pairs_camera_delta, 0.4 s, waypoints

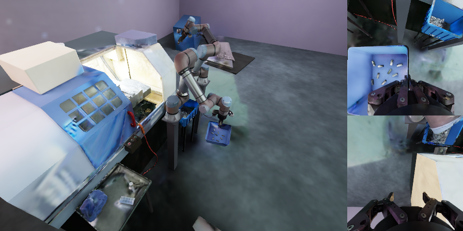R 74 -896 1991, -42 50 76, -47 60 -65, 88. L 420 86 1466, 5 65 76, 32 -73 61, 4. Camera 1117, 0 -73 -68

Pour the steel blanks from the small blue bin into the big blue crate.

L: position x=+12 y=-119 z=+146 rotation rx=+4.8 ry=-14.2 rz=-14.1 grip=-4
